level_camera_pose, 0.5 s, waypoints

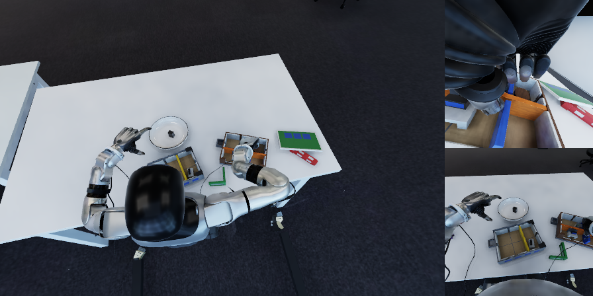R 107 782 433, 26 97 -5, -19 0 -98, 20, tips -11 -80 132, -11 -113 130, 0 -81 80, 14 -82 76, 29 -85 72. L -315 711 444, 38 85 35, 26 -46 85, 84, tips -17 39 136, -20 146 128, 0 80 79, 14 84 74, 31 84 74. Camera 831, 0 87 50, 100 0 0
R527696358526597495481500402020t500500500i500500500m500500500r500500500l500500500 L421678361538585535526454585084t500500500i500500500m500500500r500500500l500500500

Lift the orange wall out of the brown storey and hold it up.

R527697358525597494480499402000t502494497i501507497 L421678361539585535526454585087i501499501
